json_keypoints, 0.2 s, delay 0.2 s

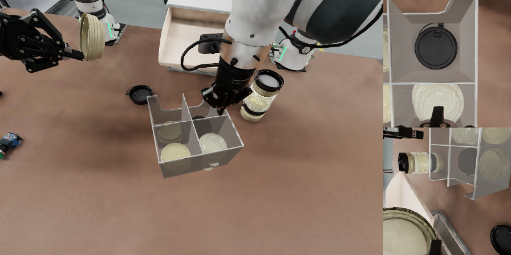R 586 -258 309, -45 72 -52, 24 -47 -85, 1. L 591 87 195, -7 -1 -100, -34 94 2, 1. Camera 932 5 567, -59 2 -81, -9 99 9
{"right": {"points": [640.6, -344.3, 372.3, 584.0, -252.7, 318.2, 588.9, -262.4, 300.7]}, "left": {"points": [599.1, 88.3, 315.1, 587.7, 97.1, 195.5, 594.8, 77.7, 195.2]}}

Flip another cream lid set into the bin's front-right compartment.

{"right": {"points": [638.4, -338.0, 389.3, 582.5, -244.4, 338.0, 587.7, -253.0, 320.7]}, "left": {"points": [603.7, 85.7, 315.6, 592.5, 92.1, 195.9, 599.5, 72.9, 196.0]}}
